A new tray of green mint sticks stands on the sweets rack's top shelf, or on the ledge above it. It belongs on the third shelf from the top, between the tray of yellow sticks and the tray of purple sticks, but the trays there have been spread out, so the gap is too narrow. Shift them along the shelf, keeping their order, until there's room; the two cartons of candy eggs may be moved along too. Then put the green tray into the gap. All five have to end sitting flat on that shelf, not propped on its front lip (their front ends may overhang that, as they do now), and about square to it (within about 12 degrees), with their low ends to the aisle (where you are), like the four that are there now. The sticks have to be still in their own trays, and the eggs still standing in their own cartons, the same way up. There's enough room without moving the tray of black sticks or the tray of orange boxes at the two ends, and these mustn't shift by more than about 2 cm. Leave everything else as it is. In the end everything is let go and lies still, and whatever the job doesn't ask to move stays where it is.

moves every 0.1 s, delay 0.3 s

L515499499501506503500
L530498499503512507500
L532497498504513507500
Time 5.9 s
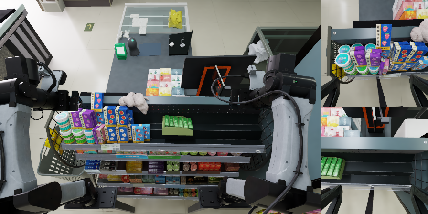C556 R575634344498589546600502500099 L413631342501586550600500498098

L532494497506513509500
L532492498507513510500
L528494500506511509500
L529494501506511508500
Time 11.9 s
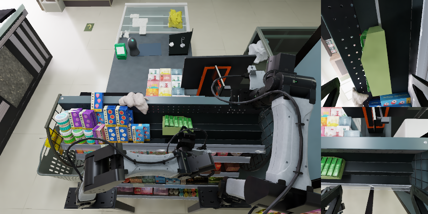C556 R575634344498589546600502500099 L521680331501545589483588456098

L503510515500499495490
L500514518499499497500
L499515517499500498500
L500513513
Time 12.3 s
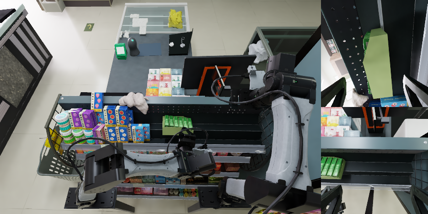C556 R575634344498589546600502500099 L522680332502544590486589457080

L500513512
L501513510498502499500
L500513510497502499500
L500512508497502499500
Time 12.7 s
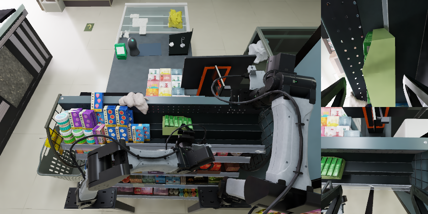C556 R575634344498589546600502500099 L522682337501543590488590458080

L500512507497502499500
L500512507497502499500
L499513509497502500500
L498513509497501500500
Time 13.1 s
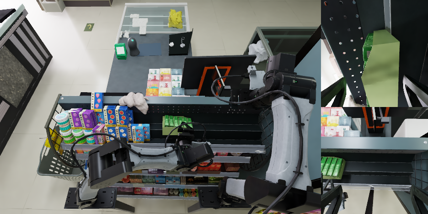C556 R575634344498589546600502500099 L522683340501543590489590458080

L499512506
L500510503497502500500
L500508502498502499500
L500507501498502499500
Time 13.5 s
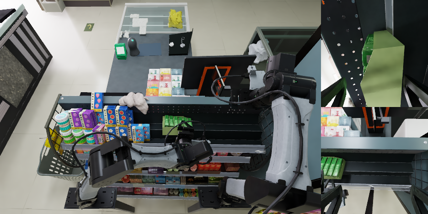C556 R575634344498589546600502500099 L522684342501543590489590457080

L500507501498502499500
L499508501497502499500
L499506501
L500503501
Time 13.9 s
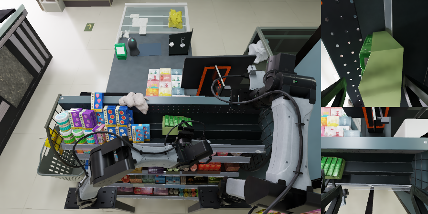C556 R575634344498589546600502500099 L522685342501543590489590457080

hold
hold
hold
hold
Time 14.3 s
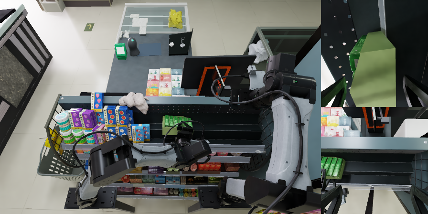C556 R575634344498589546600502500099 L522687343502545589488589455080

L499498500
L499498500
L499498500
L500497500
L500497500
L500496501501499500495
L500496501501499500495
L500495501501499500492
L500494501501499500492
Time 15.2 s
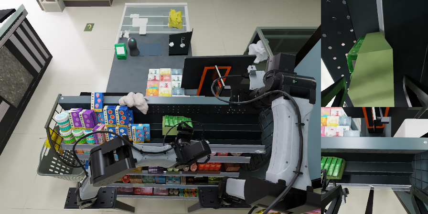C556 R575634344498589546600502500099 L522687343503546589488589455079

L500494501501499500492
L501493501501499499492
L501493501501499499492
L501493501501499499492
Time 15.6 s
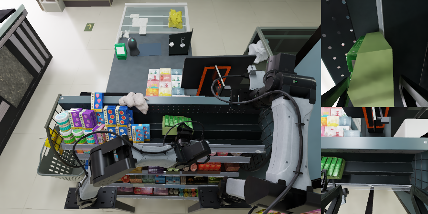C556 R575634344498589546600502500099 L522687343503546589488588455068

L501492502501499499492
L501492502501499499492
L501485499502499499492
L501479496503499499492
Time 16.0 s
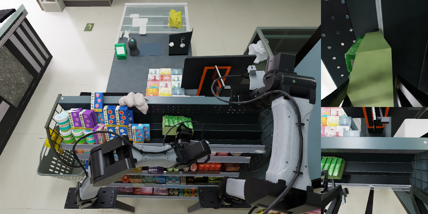C556 R575634344498589546600502500099 L522688342502546589487588455056

L500470491507500499492
L500461488511499498492
L501464490511499498492
L498472494510498498495
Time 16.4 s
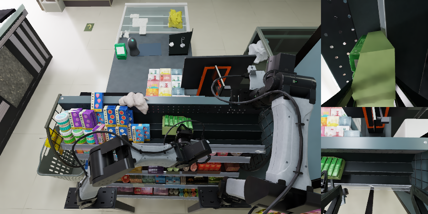C556 R575634344498589546600502500099 L521686342502546589487588455046

L495483500507498500495
L495488502506498500506
L495488502506498500500
L496487502506497499500
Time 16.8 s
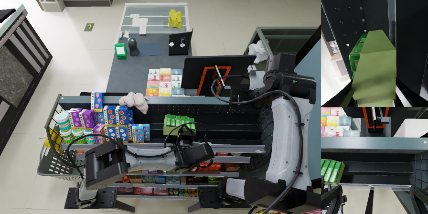C556 R575634344498589546600502500099 L523680339505542591488590459045

L497487502505498498500
L499489501504498498500
L500493501
hold
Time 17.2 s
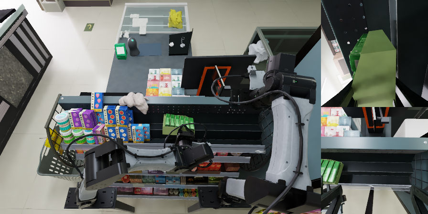C556 R575634344498589546600502500099 L522679339503539592487591461045

hold
L501502499
L501502499
L501502500
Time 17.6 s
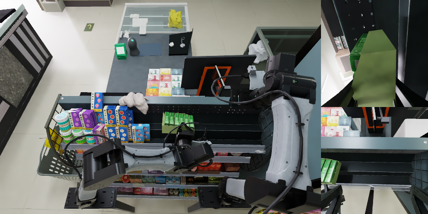C556 R575634344498589546600502500099 L522676340502536593489593464045

L501502500
L501502500
L501502500
L501502500
L501502500
L501491501502503500500
L502481502504506500500
L502471502507508500500
L503462502509510499500
L505457503510510497500
L505457504510510497500
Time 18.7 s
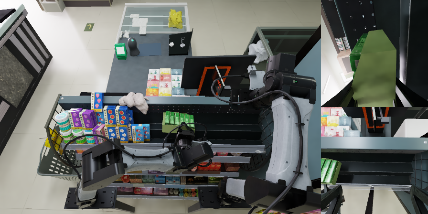C556 R575634344498589546600502500099 L522675340504535594487593466045

L506460506510511497500
L506462507510512498500
L506468511510512498500
L508471513510513497500
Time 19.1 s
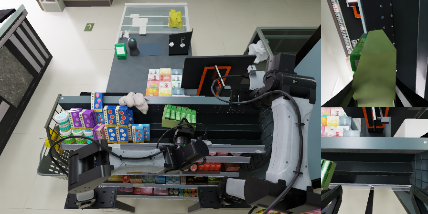C556 R575634344498589546600502500099 L522664340512526596485596476045

L508477517510514496500
L509481520510515496500
L509486523510515495500
L511490526510516494500
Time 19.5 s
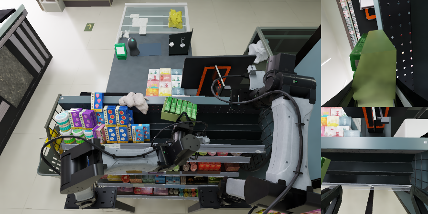C556 R575634344498589546600502500099 L521657344518518597482597485045

L513497524509516494500
L515504521508515495500
L516508515507515497500
L516505507506513497500
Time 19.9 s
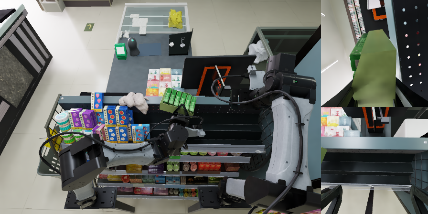C556 R575634344498589546600502500099 L519654352524511596483598493045

L514502505505512497500
L513500505505511496500
L512501506505511496500
L510503507505510497500
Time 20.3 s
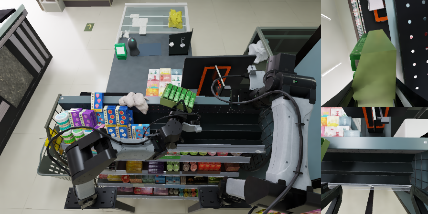C556 R575634344498589546600502500099 L520657359529507595483599498045

L510504506505510497500
L511503505505510497500
L511502504505510497500
L511500501504509497500
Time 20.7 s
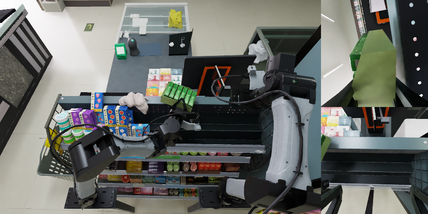C556 R575634344498589546600502500099 L520658361532505595485599500045

L510498499504509497500
L510497497504508497500
L510497497504508497500
L509498498503508497500
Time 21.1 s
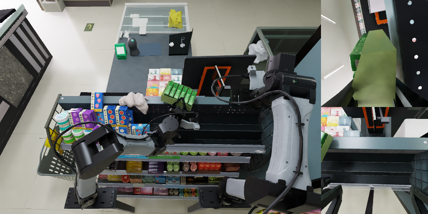C556 R575634344498589546600502500099 L520659363534504594484599502045

L509499498503507497500
L508499497503507498500
L506499497502505498500
L504497498501504499500
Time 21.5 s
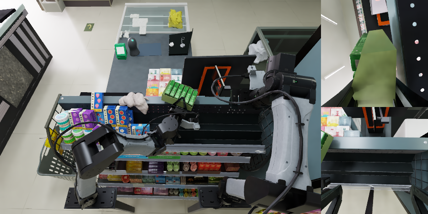C556 R575634344498589546600502500099 L521659363536502593486599503045

L502496499
L501497500
L499498500
L499498500
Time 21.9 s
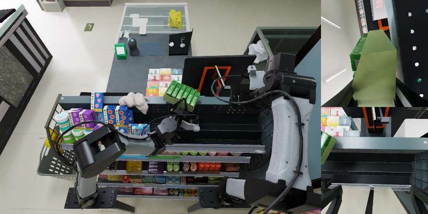C556 R575634344498589546600502500099 L523659363541501591487599505045

L499498501
L499499501
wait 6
L500503500
L500507501
L500510501
L500510501
L500512501
L500514501
L500515501
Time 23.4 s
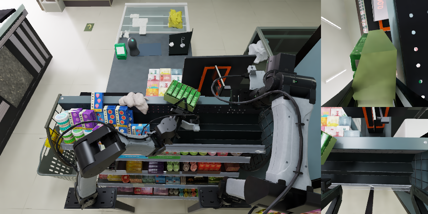C556 R575634344498589546600502500099 L523659363541500591487599506045

L500517501
L499514500
L499511500
L499508499
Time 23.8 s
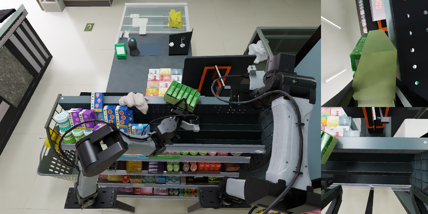C556 R575634344498589546600502500099 L523661363541500591487599506045

L499507500
L499508500
L499508500
L499508500
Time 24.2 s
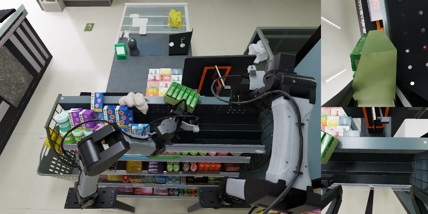C556 R575634344498589546600502500099 L523662363541500591487599506045

L500505500
L500502500
L500502500
hold
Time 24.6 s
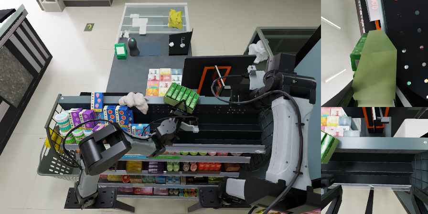C556 R575634344498589546600502500099 L523664363541500591487599506045

hold
L500502500
L500502499
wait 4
L500501500500500500540
L500501500500500500540
L500502499500500501536
L500505499499500502515
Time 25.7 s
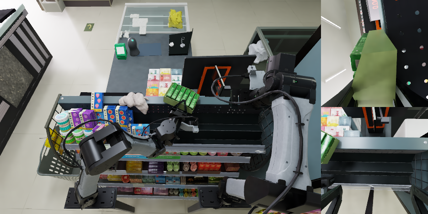C556 R575634344498589546600502500099 L523664363541500591488599506053

L497506491498500503508
L493505483
L486499474496498499500
L482485469495497494500
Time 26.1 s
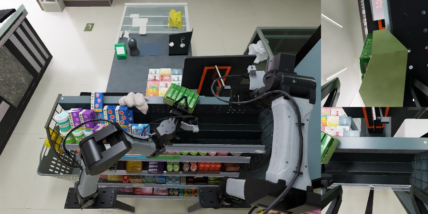C556 R575634344498589546600502500099 L523663363541498591490599507097

L477470469491494487500
L472467473487491483500
L468472476483489482500
L466482476480488484500
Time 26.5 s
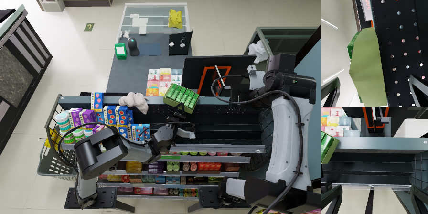C556 R575634344498589546600502500099 L518665356540503592488599502097

L463490478478488485500
L460494479478488486500
L456495485479488486500
L455494489481489486500
